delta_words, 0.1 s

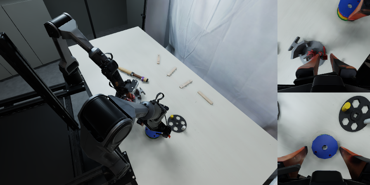R 79 647 271, 6 99 12, 88 0 -48, 98. L -55 629 431, 32 94 -12, -39 1 -92, 29. Camera 688, 1 79 61, 100 -1 0

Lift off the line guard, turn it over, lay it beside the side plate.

R right 3 up 15 away 1 tipaway 0 open 1 L down 5 near 1 tipnear 1 close 1
